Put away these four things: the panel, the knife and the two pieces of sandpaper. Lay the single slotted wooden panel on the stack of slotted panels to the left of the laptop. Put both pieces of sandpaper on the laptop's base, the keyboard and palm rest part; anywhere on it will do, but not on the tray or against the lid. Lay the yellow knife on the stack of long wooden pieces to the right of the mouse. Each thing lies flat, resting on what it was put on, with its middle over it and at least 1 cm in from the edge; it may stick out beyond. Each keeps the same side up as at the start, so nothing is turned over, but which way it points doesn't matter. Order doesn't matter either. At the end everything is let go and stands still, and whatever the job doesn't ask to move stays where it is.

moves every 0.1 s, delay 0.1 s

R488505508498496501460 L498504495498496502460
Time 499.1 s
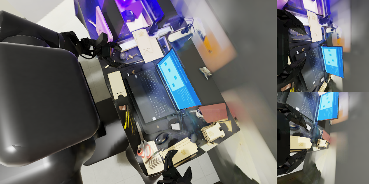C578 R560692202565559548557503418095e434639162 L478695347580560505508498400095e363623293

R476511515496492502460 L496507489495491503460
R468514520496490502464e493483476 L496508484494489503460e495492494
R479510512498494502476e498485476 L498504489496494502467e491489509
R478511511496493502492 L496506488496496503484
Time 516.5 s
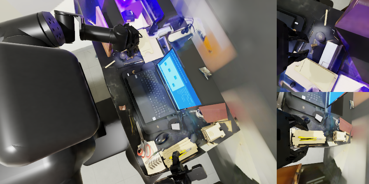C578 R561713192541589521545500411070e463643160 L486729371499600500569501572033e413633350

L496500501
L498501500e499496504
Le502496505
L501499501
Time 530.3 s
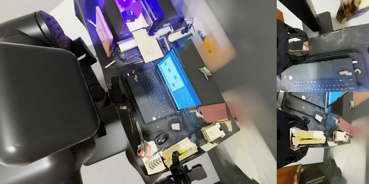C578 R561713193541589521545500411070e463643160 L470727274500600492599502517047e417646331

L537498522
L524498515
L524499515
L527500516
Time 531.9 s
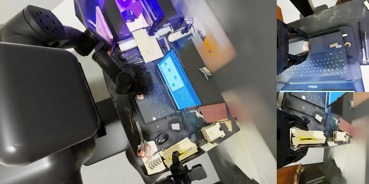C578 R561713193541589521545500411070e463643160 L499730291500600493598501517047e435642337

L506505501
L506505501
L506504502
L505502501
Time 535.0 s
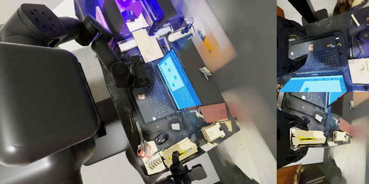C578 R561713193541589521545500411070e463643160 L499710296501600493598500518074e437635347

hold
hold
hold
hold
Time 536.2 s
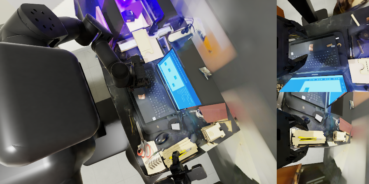C578 R561713193541589521545500411070e463643160 L499710296501600493598500518074e437635347

done
